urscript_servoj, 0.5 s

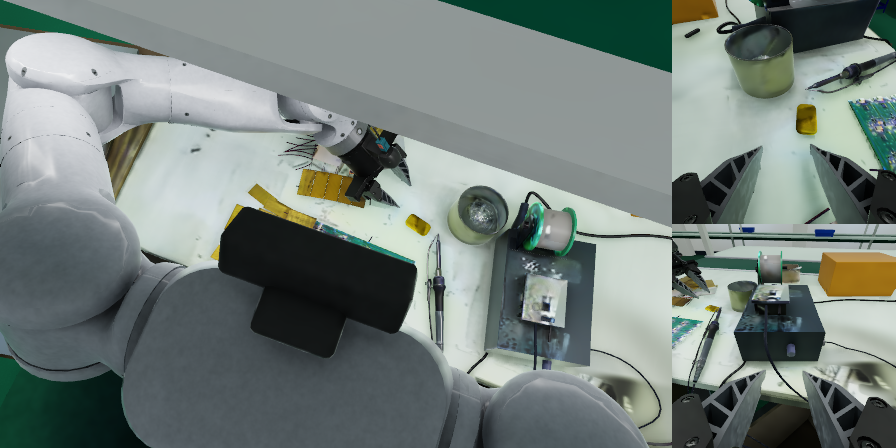R joints -29 53 -67 -120 34 -52 -2, 40 -343 101, 86 11 -51, 13 -99 0, 33. L joints 30 -48 5 -95 -36 13 -38, 322 -35 29, -11 -70 -71, -99 16 0, 44. Camera 25 -25 834, 25 9 -96, 34 -94 0
servoj([-0.5075, 0.9231, -1.1744, -2.0986, 0.5990, -0.9045, -0.0278]) # right
rq_move(153) # right
servoj([0.5149, -0.8409, 0.0902, -1.6598, -0.6331, 0.2338, -0.6694]) # left
rq_move(119) # left

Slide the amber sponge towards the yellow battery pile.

rq_move(149) # right
servoj([0.5262, -0.9340, 0.1283, -1.6413, -0.5862, 0.2210, -0.6778]) # left
